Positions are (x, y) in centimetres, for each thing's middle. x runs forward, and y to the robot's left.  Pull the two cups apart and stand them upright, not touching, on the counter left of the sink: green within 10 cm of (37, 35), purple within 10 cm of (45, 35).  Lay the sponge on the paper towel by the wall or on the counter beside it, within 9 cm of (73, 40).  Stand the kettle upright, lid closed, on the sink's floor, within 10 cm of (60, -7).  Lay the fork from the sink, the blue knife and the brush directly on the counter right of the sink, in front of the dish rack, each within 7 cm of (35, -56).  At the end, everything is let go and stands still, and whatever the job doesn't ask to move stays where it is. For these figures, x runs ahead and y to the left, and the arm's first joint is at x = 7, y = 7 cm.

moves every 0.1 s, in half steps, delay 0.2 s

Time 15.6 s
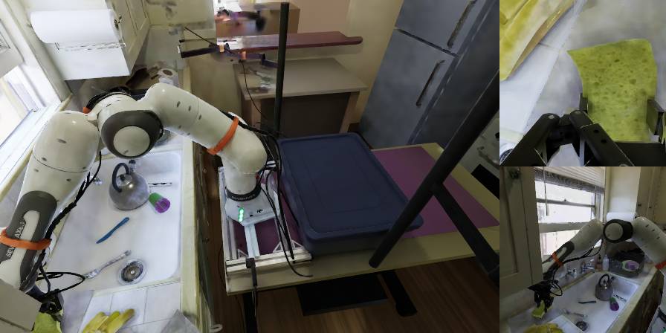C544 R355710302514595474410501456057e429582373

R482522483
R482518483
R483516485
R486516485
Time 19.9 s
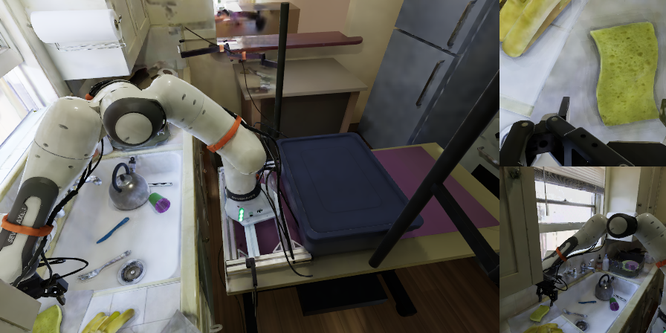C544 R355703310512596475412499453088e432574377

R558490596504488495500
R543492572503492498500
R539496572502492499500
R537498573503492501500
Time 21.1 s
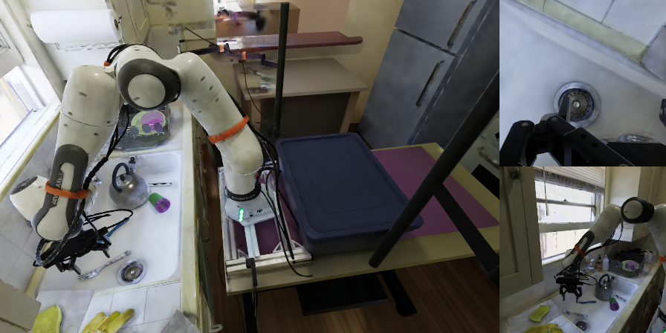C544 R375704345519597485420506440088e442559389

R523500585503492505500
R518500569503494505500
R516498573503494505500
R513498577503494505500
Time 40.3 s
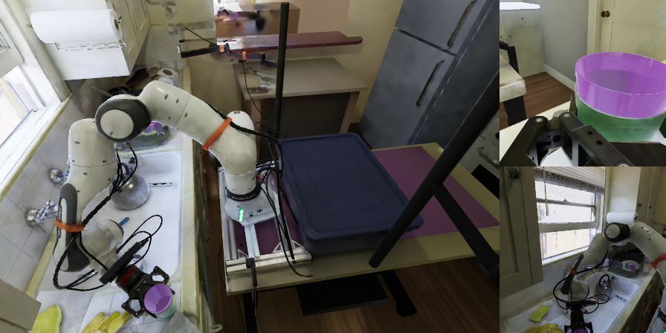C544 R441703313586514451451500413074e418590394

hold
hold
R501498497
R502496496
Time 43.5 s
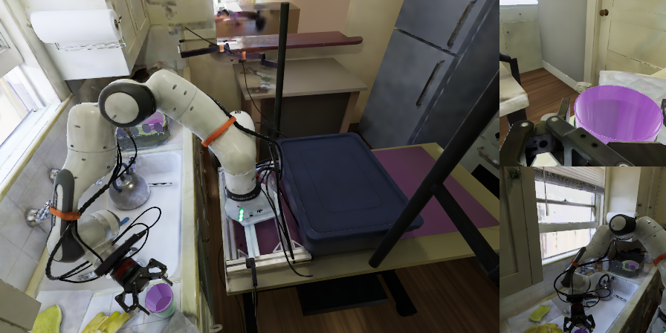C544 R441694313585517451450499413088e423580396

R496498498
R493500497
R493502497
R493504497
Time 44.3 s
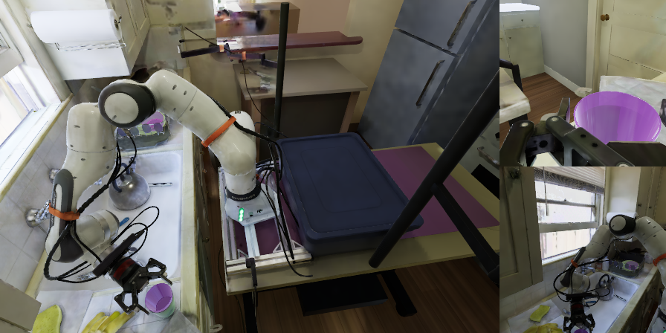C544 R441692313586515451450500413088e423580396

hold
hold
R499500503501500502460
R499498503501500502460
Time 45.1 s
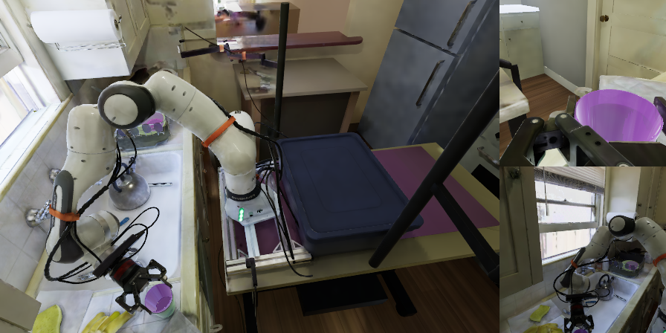C544 R441693313586514451450500413077e422581396

R501498502
R501498502
R501498502
R501498502
R502500503
hold
R504500502
R504500502
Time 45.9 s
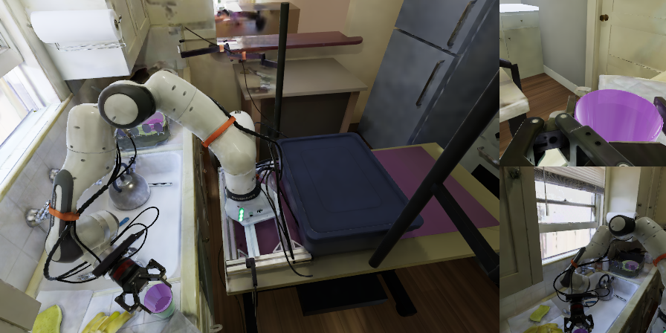C544 R440692313586515451450500413077e422580396

R504500502
R503502501
hold
hold
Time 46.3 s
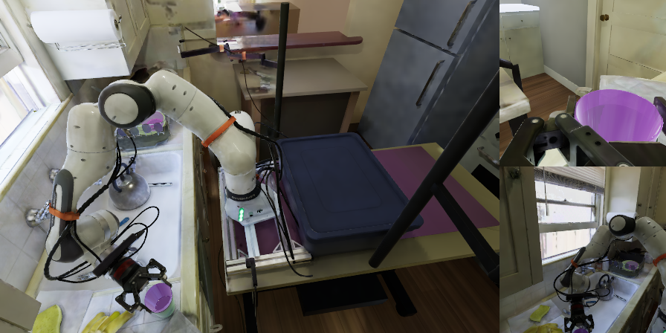C544 R441692313586515451450500413077e423580396

hold
R499492498
R499480498
R499468498
R501460497
R501452497
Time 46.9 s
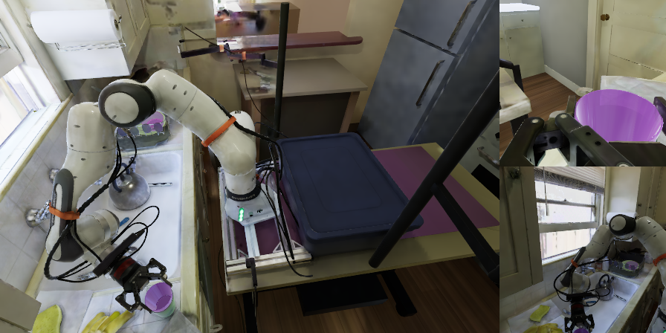C544 R441692314586515451450500413077e423579396

R501448494
R503444493
R502444492
R502444492497502495490
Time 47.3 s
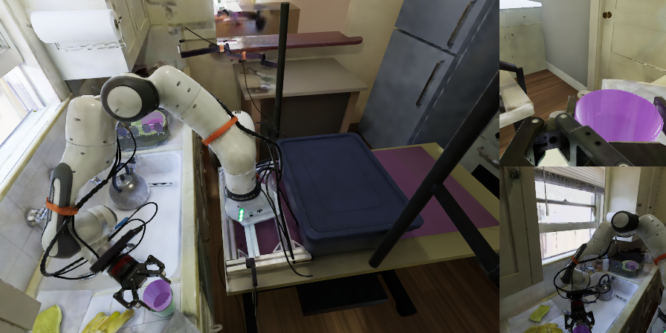C544 R441688314586518452451500413077e426575396

R500444493497502495490
R500420493497502495490
R500396493497504495490
R496396493497506495490
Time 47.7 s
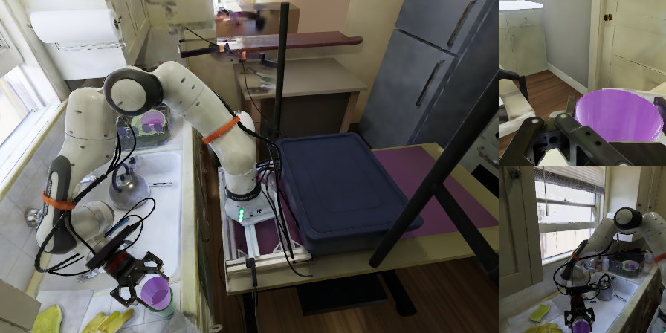C544 R441682314586518453452500412077e429571396

R491406496498506497490
R467430504499514498490
R445450507498520497490
R422472512497526495490
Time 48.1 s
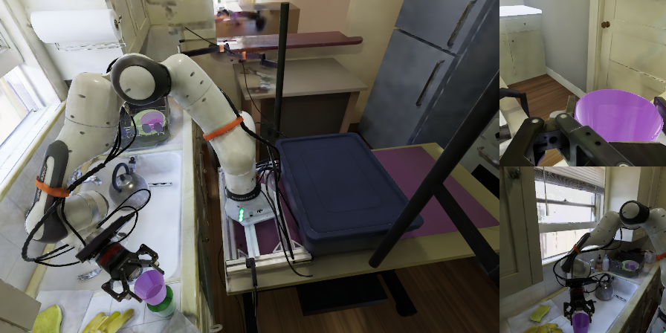C544 R440670314586517452451500413077e434564398

R408486516496530493490
R405494515495530492490
R407508510495528492490
R411520502493526493490
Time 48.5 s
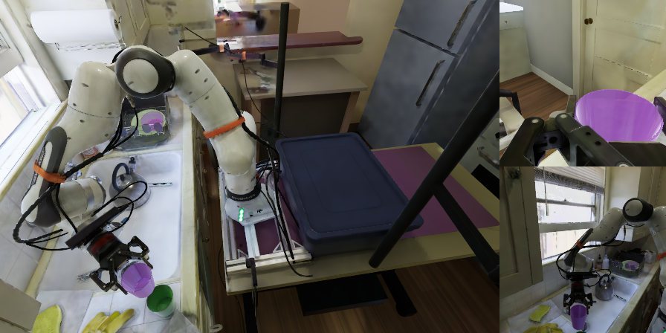C544 R430667317579519442441500419077e437561401

R427538494493520493490
R440554488493516493490
R458576482492510495490
R470592479492506495490
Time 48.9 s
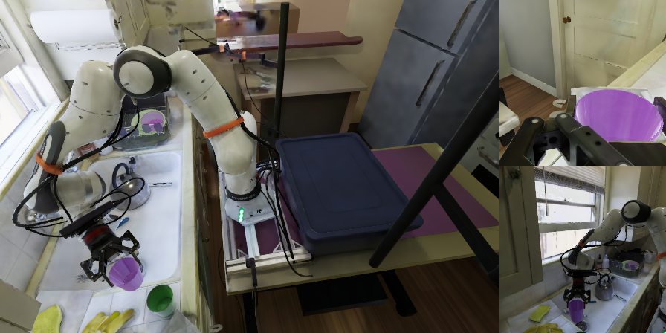C544 R420670321573519434432501426077e434563404

R477598479492504498490
R483580480492502498490
R485574481493500500490
R487566483
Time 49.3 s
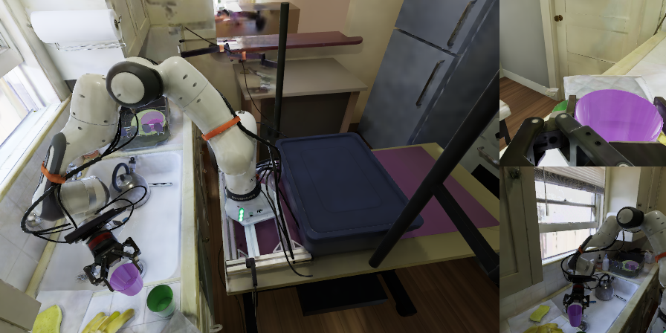C544 R417680321570517431430502429077e428570405

R486562485
R487558487
R490552488
R490548488
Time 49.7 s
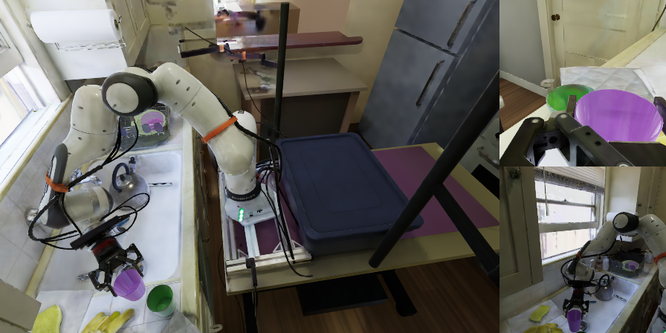C544 R416687320570516430429502430077e424576405

R491544489
R492542488
R494542490
R494542490
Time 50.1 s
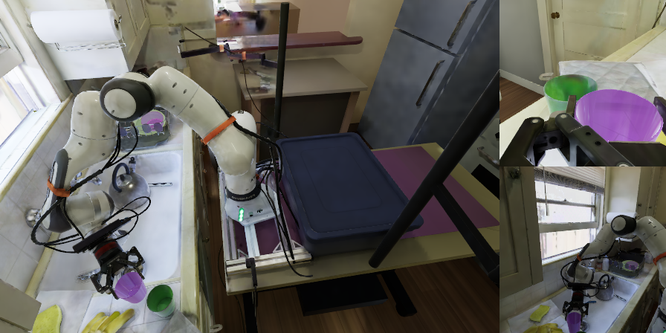C544 R416691320570516430429502430077e422580404

R494536490
R494530490
R494526490
R494522490
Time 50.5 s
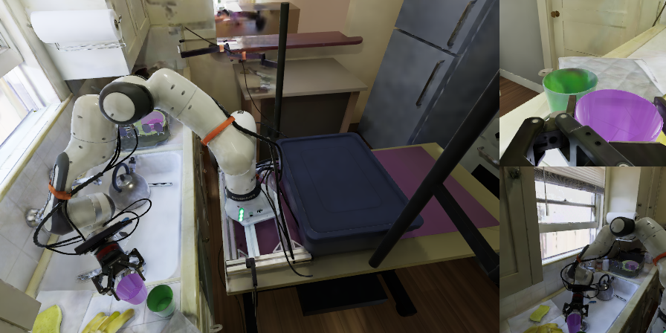C544 R416694320570515430429501430077e421582404

R495520492
R497514492
R498508497
hold
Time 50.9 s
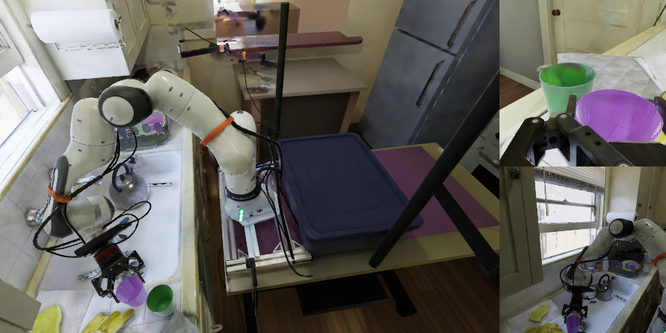C544 R415696319570515430430500429077e420584403

hold
R499498503500500500514
R501498502500500500512
R501498502502500499512
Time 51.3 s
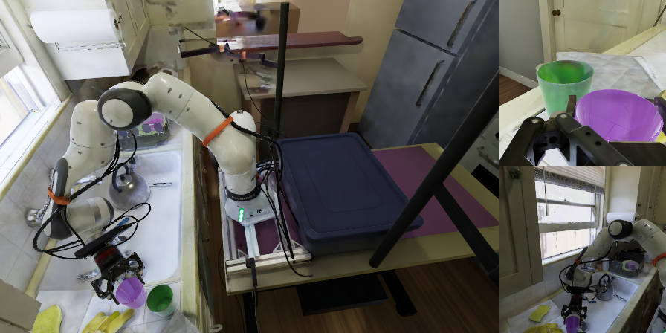C544 R415697318570515431430500429077e419585403

R501498502502500499507
hold
hold
hold
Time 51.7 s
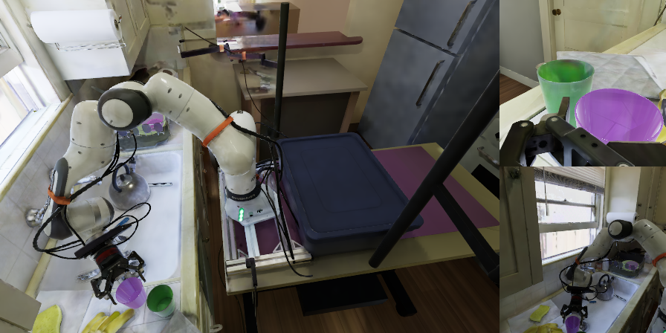C544 R415697319570515431430500429088e419585403

hold
hold
hold
hold
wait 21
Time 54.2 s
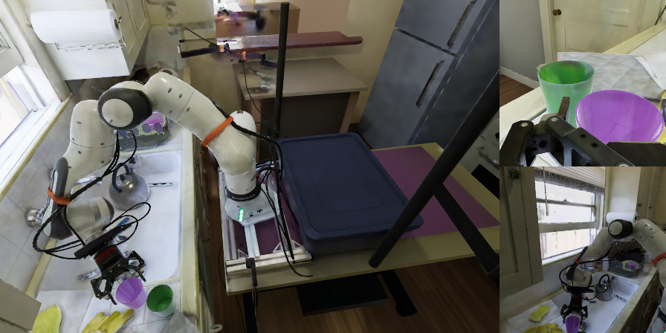C544 R415697318571515431430500429088e420584403

R479470518502504503500
R458440534507508507500
R436432548517514513500
R424430560525522517500
R441448549522520517500
R446468542528524518500
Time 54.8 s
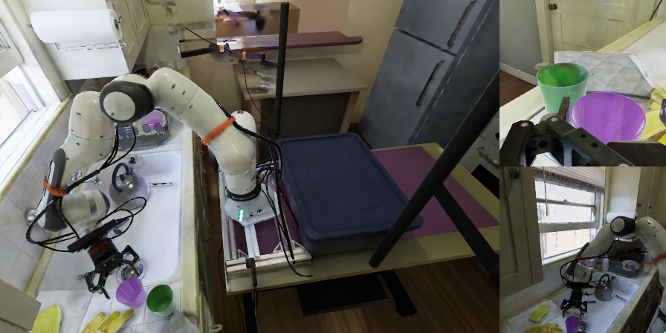C544 R409692322568521430428501431088e423579404

R444488535532528520500
R439502531537532521500
R436508534541534524500
R435512532543534523500
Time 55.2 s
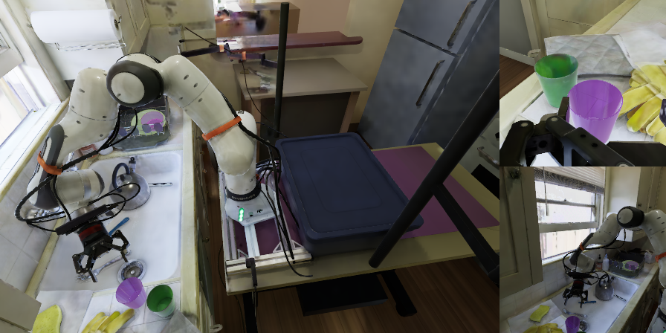C544 R400686329558538428421503438088e431567405

R438514530544534521500
R440520529545534519500
R443524529545536519500
R443530534542538518500
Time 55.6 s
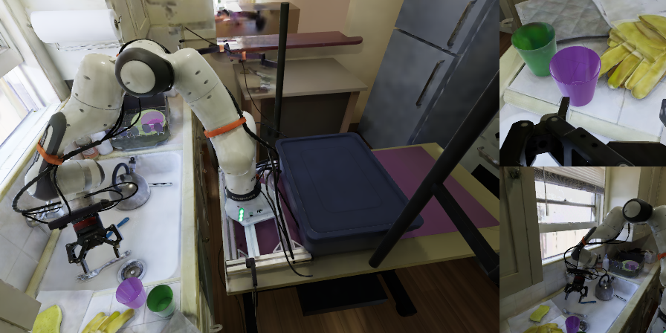C544 R390688335542559431412506452088e439559403

R445536537541538516500
R446540539540538515500
R449544539539538513500
R450550541541540512500
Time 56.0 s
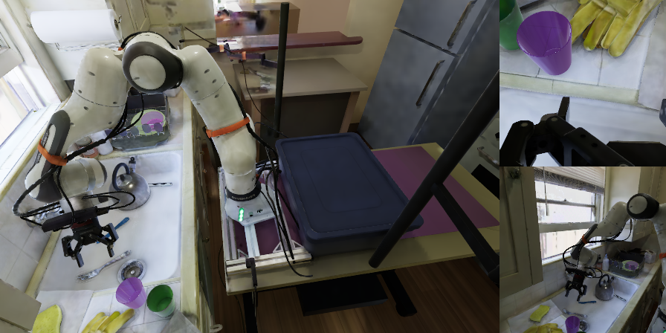C544 R381692340524576440405507470088e444555400

R454554543540540510500
R457558544540540510500
R457562544539540509500
R457570544538542507500
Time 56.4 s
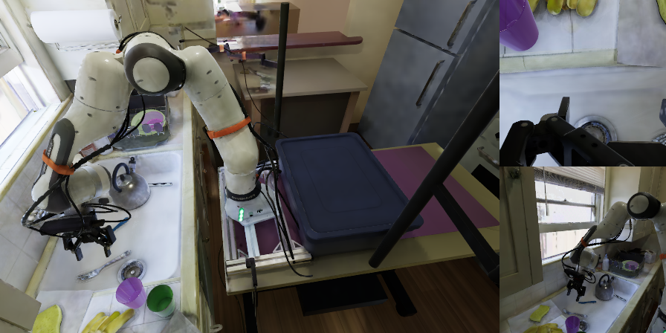C544 R374698346508588453400504491088e445555396

R457578544538542507500
R457586544537544505500
R457590544537544505500
R457594544535544504500
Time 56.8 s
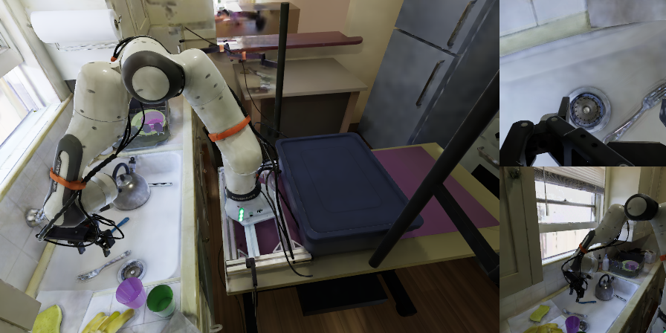C544 R369705353496595470401500514088e444557390

R453594542535544504500
R449596542535544504500
R444598543537544502500
R444602543536544501500
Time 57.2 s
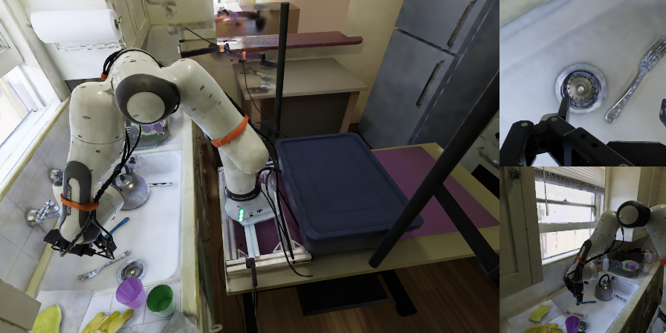C544 R366715360491599488407496536088e442563379

R444608543538544500500
R449612542536542496500
R452610540533538496500
R457596532527528497500
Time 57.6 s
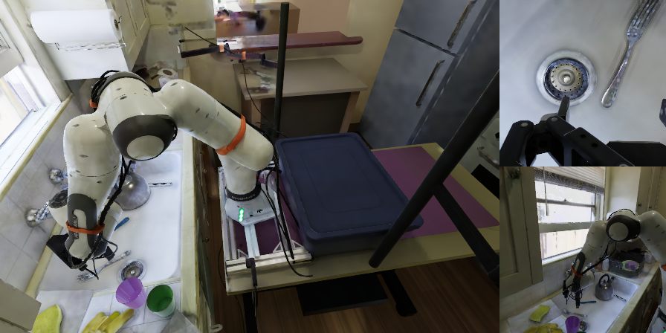C544 R362726366492599506419489557088e440574366

R461586525521520496500
R470576519517514496500
R475566513514512496500
R479556511512508497500
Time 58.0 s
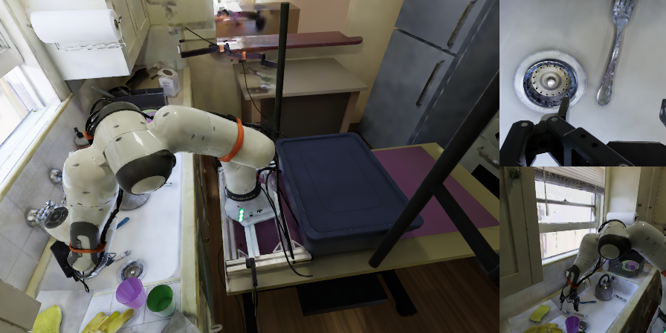C544 R358737371495598519429484569088e438587356

R483550506511506498500
R484544505508504497500
R488542503508502497500
R489540505508502497500
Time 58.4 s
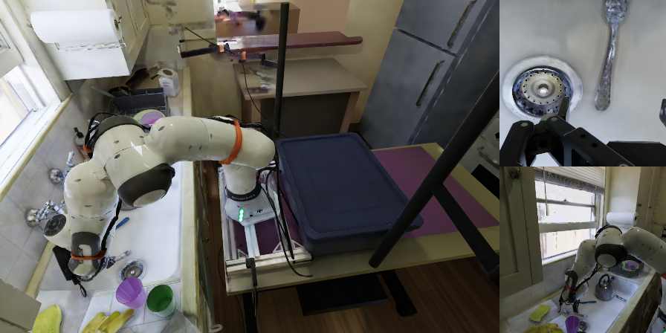C544 R357743373497597523433481572088e436594354

R489538505508502497500
R489536505508502497500
R489532502505500497500
R491526501
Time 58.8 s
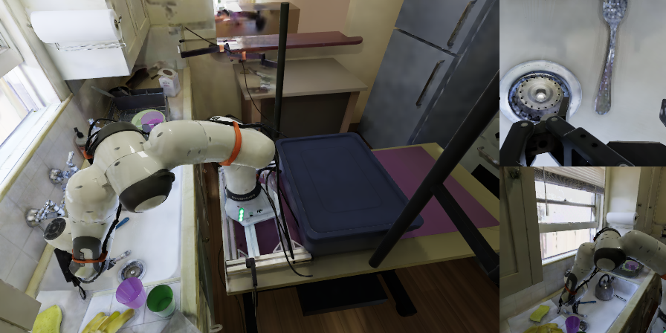C544 R356746374498597524436480574088e435597353

R493522500
R494520499
R494520499
R494520499
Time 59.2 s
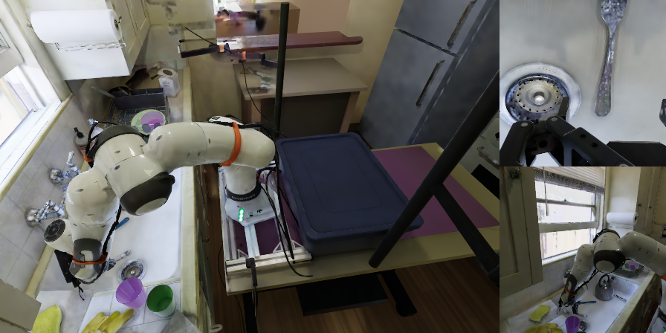C544 R356747374499597525436480574088e435599353

R494518499
R496514500
R496510500
hold
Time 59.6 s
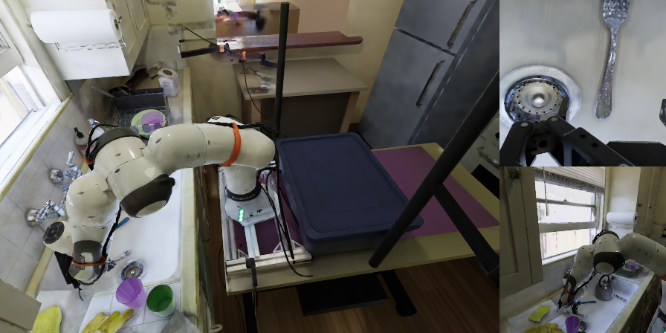C544 R355749374500597526436480574088e435601352

hold
R502496499
R503494498
R503496498
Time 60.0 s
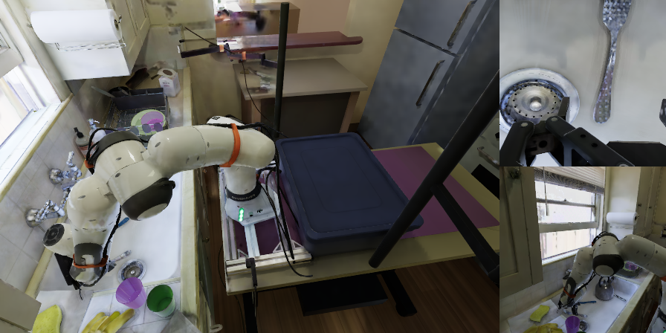C544 R355750374500596527435479573088e434603352

R503496498
R504496500
R504496500
R504496500
R504496500
R504496500
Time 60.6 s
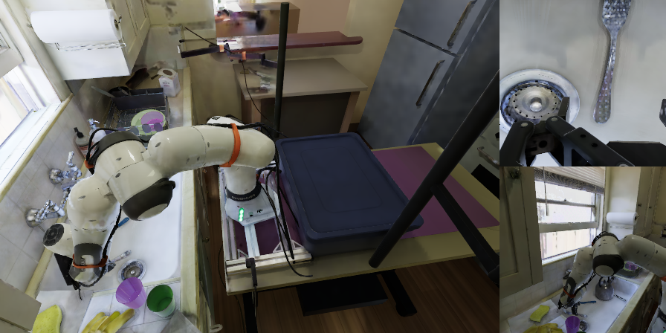C544 R354750374499596527435479573088e435603352

R504496500
R504496500
R504496500
R504496500
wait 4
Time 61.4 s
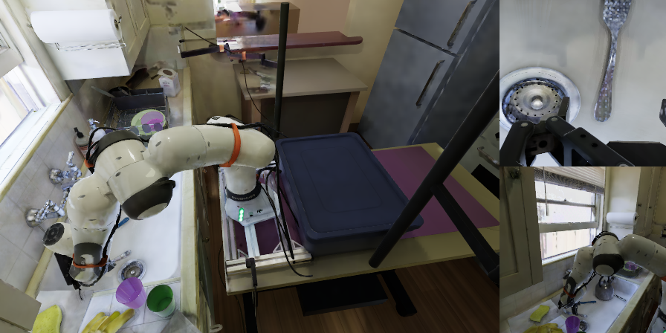C544 R355750374500596527435480573088e435602352

hold
hold
R494508499501500502460
R492512498501500502460
R490514499501500502460
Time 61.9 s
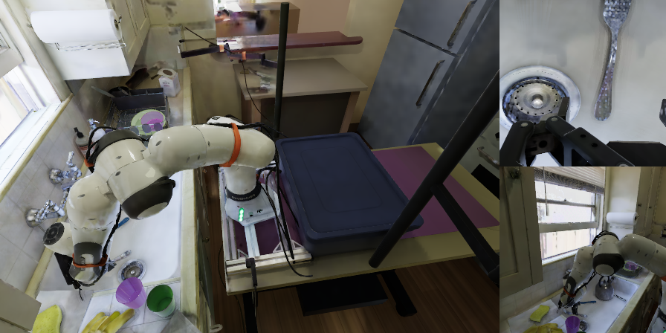C544 R355749374500596526435480573087e435602352

R487520499501502502460
R485524498501502502469
R483526499501502502478
R480532498501502502487
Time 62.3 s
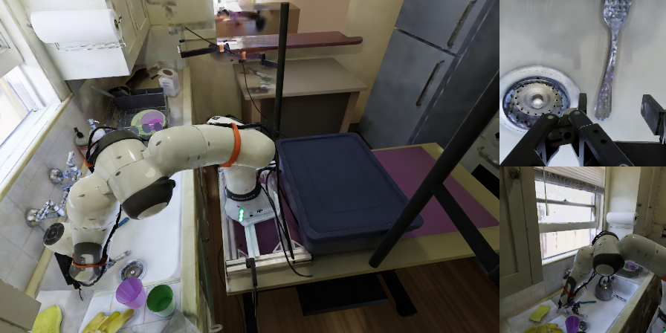C544 R355750374500596526435480573054e435602352

R478536500
R478536500
R478538500
R477540501e490550499
